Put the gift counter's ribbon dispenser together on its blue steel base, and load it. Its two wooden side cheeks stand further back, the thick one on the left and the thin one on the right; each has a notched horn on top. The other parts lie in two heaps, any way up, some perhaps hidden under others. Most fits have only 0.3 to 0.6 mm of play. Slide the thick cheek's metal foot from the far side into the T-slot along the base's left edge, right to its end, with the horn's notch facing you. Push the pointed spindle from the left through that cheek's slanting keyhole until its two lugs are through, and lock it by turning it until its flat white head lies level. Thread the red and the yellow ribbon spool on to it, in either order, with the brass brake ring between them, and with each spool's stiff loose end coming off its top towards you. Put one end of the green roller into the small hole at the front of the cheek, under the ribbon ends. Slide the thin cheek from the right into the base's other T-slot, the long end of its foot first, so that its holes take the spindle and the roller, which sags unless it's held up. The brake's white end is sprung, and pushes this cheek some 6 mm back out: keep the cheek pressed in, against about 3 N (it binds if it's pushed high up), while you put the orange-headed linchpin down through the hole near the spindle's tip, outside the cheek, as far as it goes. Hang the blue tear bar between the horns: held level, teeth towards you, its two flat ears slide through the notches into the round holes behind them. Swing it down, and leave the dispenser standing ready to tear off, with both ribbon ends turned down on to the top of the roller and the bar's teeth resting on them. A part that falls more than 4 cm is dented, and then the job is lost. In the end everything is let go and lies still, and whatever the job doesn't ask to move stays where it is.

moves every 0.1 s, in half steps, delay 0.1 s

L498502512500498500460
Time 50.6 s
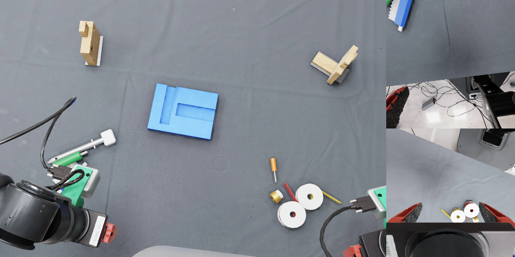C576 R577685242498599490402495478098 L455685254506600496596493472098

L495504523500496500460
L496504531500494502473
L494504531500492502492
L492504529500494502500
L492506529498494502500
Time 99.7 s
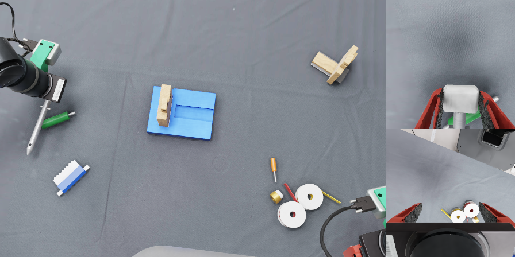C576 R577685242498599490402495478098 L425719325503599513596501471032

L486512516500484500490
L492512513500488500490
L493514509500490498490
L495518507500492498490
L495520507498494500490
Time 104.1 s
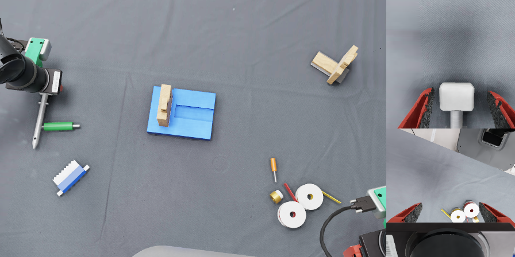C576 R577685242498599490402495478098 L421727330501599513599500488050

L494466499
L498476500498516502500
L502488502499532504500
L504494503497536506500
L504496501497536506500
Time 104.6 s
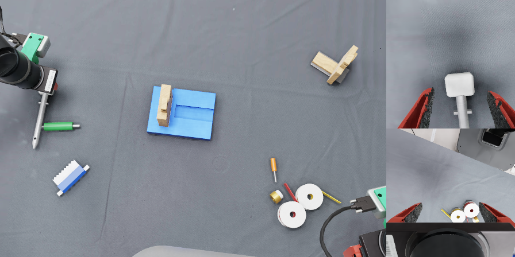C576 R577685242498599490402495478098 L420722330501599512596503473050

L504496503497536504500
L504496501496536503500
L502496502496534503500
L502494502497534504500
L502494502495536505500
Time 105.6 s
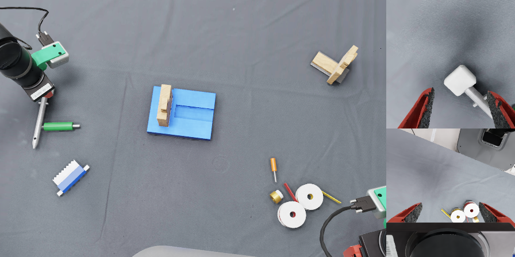C576 R577685242498599490402495478098 L419722330499600505558505418050

L504496501494536501500
L503496504494534503500
L504496503496536501500
L504494503496536501500
L502494502496534501500
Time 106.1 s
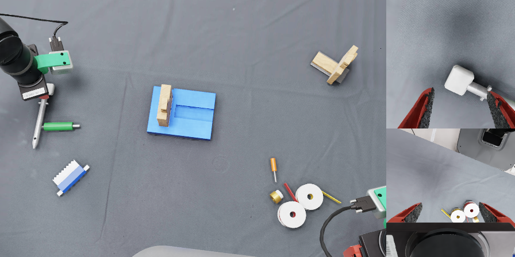C576 R577685242498599490402495478098 L420721330499600501527502404050

L502494502494536501500
L504496501494536501500
L504496503496536499500
L504496503496536499500
L502494502494534499500
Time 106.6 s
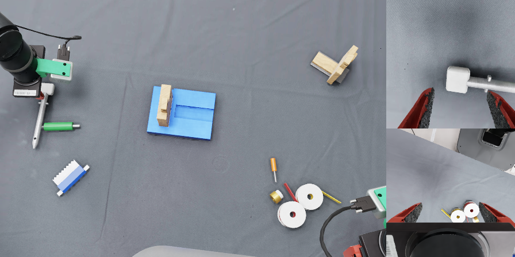C576 R577685242498599490402495478098 L419721330498600498493497400050

L504494501494536499500
L504494503496536499500
L504496503496536499500
L502496502494536499500
L504494501494534497500
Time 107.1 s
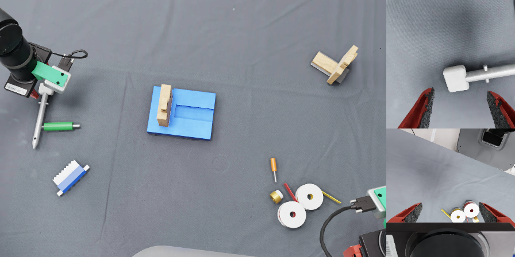C576 R577685242498599490402495478098 L419721330497600494461493408050

L504494503494534497500
L504494503496536497500
L504496503496536497500
L504496501494536497500
L504496501494536497500
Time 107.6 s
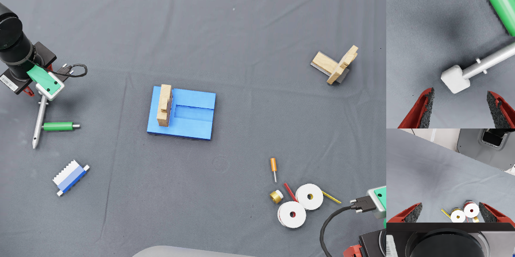C576 R577685242498599490402495478098 L419720330497599490433490427050

L506494503495536495500
L504494501495534495500
L502494502493534495500
L502496502493536495500
L504496503495536495500
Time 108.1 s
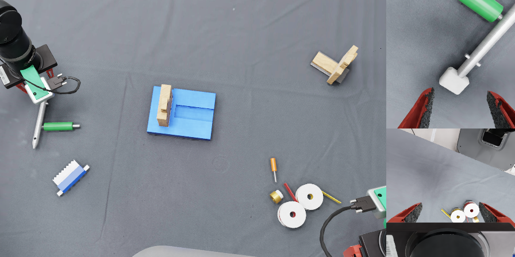C576 R577685242498599490402495478098 L419720330497599485412490453050

L506494503493536495500
L504494503493534493500
L506494503495534493500
L506494501495534493500
L504494501493536493500
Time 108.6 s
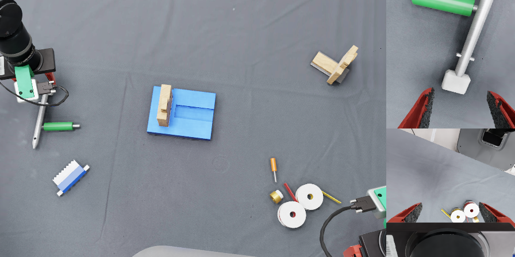C576 R577685242498599490402495478098 L419719330497598481401494485050

L504496503493536491500
L506496503495534491500
L506496503497518494500
L504496501
L502496502
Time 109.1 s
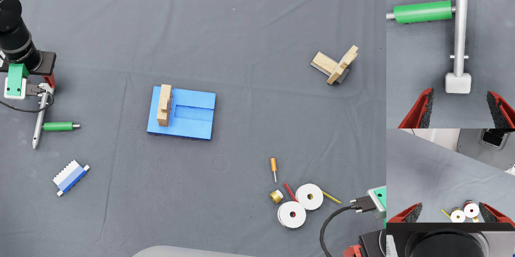C576 R577685242498599490402495478098 L419719330498598478400500510050

L502496500
L502496500
L502496500
L502496502
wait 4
L499502490504486499483
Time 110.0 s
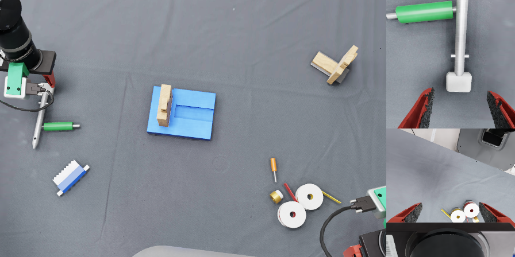C576 R577685242498599490402495478098 L419719330498597478400500510050

L497504480506472499483
L495504474508466499490
L484502474506464499500
L486504474504464497500
L489504475504464497500
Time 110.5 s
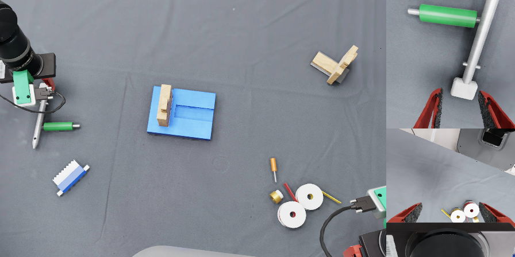C576 R577685242498599490402495478098 L421718327504598483401501485033

L491504475503464496500
L493506475503462496500
L491506475501462496500
L493504477499464496500
L493504477499464496500
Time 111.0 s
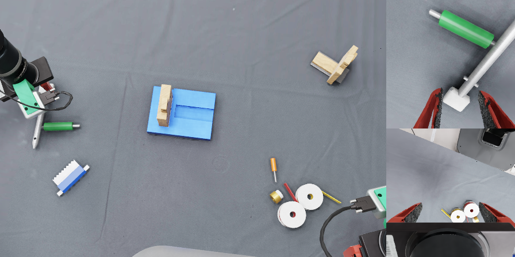C576 R577685242498599490402495478098 L422718322512599488411505454033

L495504476499464496500
L493504477499464496500
L493504477497462496500
L493504477497462494500
L495504476497464494500
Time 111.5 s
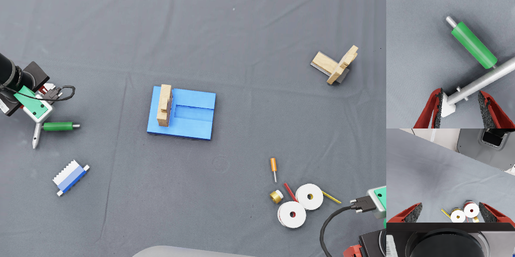C576 R577685242498599490402495478098 L422718318519598493431508428033

L493504477495464495500
L493504479495466495500
L494504485497478496500
L494504485497480496500
L498504484496476497500
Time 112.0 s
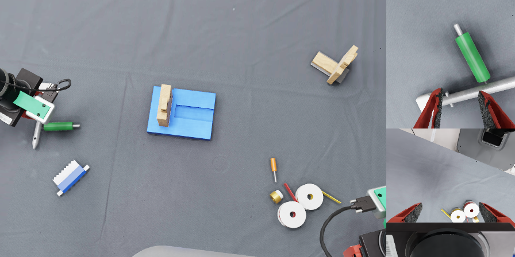C576 R577685242498599490402495478098 L422718315525597496453508412033

L496504482496476497500
L496504484496478497500
L496504486496480497500
L496504486497480496500
L498504486497484496500
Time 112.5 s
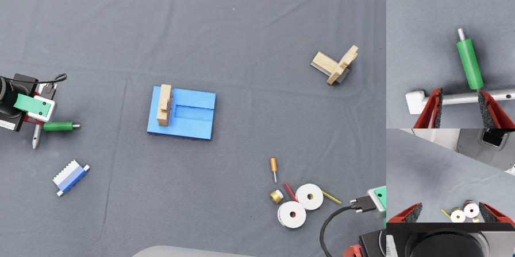C576 R577685242498599490402495478098 L423718313528596498470507405033

L496504486496486499500
L496504488496484499500
L499502490497486496500
L497504490498488498500
L495504491498488498500
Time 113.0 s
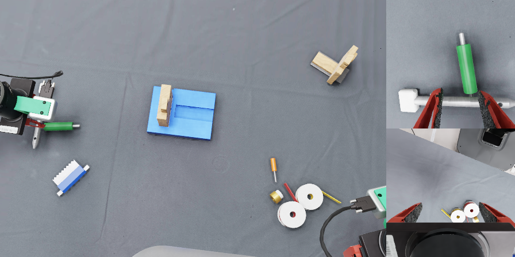C576 R577685242498599490402495478098 L423718311530595499482505402033

L497504490498488498500
L497504490498488498500
L497502490497488496500
L497502490497488496500
L497504490498486498500
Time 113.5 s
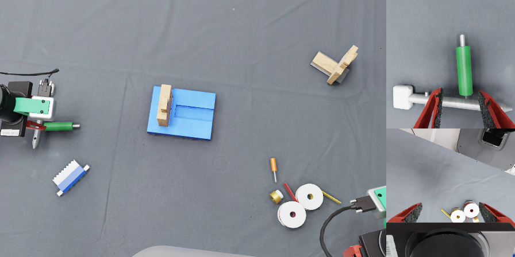C576 R577685242498599490402495478098 L423718310533595500492503400033

L496504488496488499500
L496504488496488499500
L497502492498490498500
L497502494
L497504496
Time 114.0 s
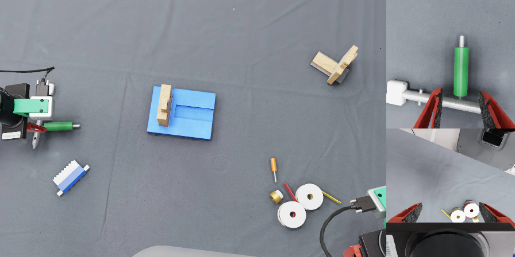C576 R577685242498599490402495478098 L423718309534594501501501400033

L497504494
L497504494
L497502496
hold
hold
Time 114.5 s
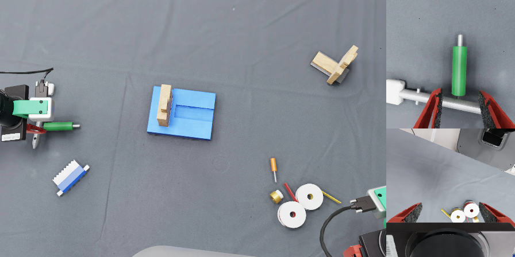C576 R577685242498599490402495478098 L423718308534594501501501400033

hold
L499500510504516503517
L501498522507530505517
L500498526509536507510
L506496529509538507500
L505496526507538507500
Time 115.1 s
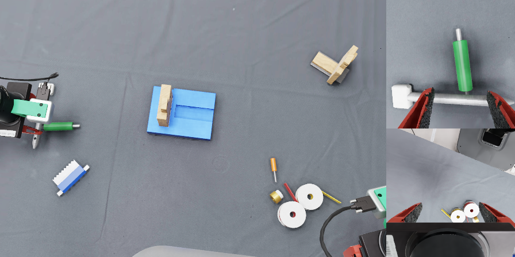C576 R577685242498599490402495478098 L422719310531595499482505402050

L504496528507538507500
L504496528507538507500
L504496528507538505500
L506496527507538505500
L503496526505538505500
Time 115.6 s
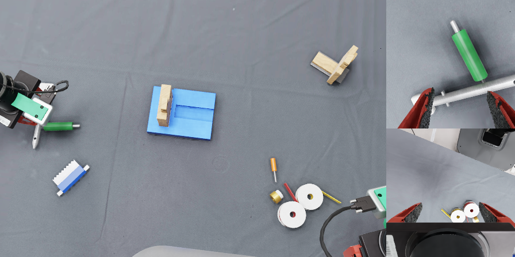C576 R577685242498599490402495478098 L421719315524597495449509414050

L503496526505538505500
L504496528505538505500
L506496527503538506500
L506496527503538506500
L506496527503538506500
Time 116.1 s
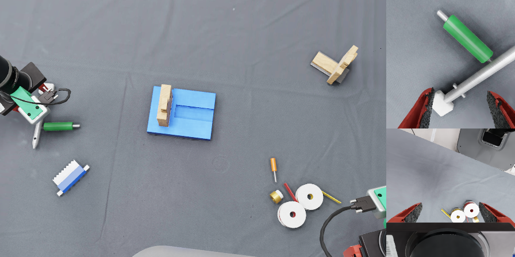C576 R577685242498599490402495478098 L420719320517598491423508437050

L506496527501538506500
L507496519501522504500
L509494519500520502500
L503494520500528502500
L503496520501524504500
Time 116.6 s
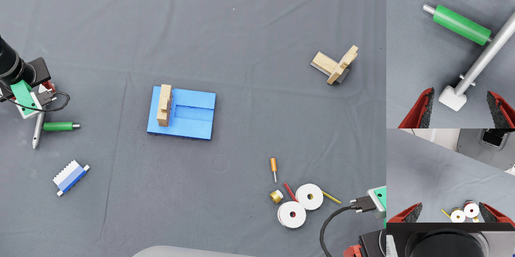C576 R577685242498599490402495478098 L420719324511599488409505460050

L506496517498522502500
L504496518498524502500
L504494518498520502500
L506494515498516502500
L506496515498516502500
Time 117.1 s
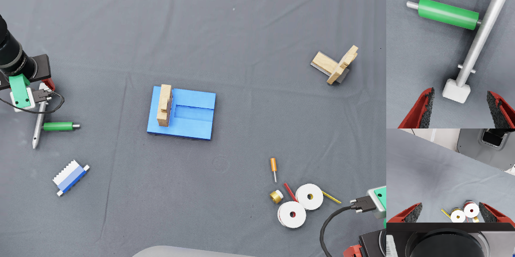C576 R577685242498599490402495478098 L419719327506599485403503478050

L504496516498516502500
L504494514498514500500
L506494513498514500500
L504494512498512502500
L506496511500510502500
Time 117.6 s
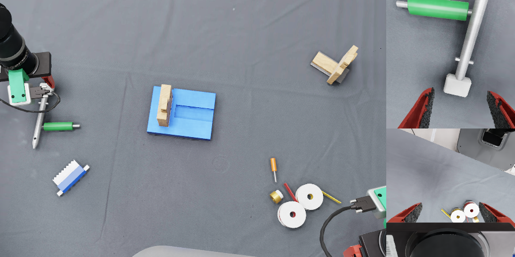C576 R577685242498599490402495478098 L419719329503599483401501490050

L505496509500508500500
L503494508500506500500
L503494508498508500500
L503494510498510500500
L503496510498508500500
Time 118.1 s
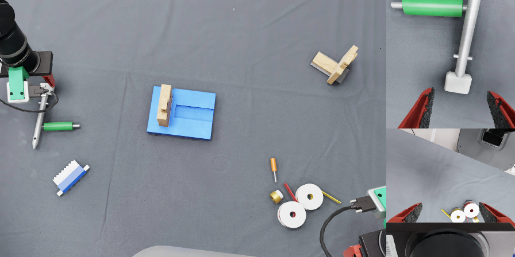C576 R577685242498599490402495478098 L419719330501598482400501497050

L505494509498508500500
L505494509498508500500
L505494509498508500500
L505494509498508500500
L505494509498508500500
